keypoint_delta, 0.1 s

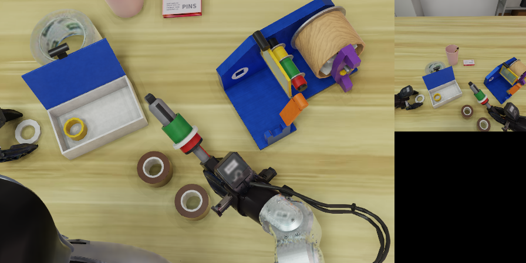R -94 820 207, -65 48 59, -70 -6 -71, 20. L -420 866 295, 60 72 35, -50 0 87, 61. Camera 877, -14 94 31, 99 14 0

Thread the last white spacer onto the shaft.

R500500500487499486514502514 L500501499498501502503499494
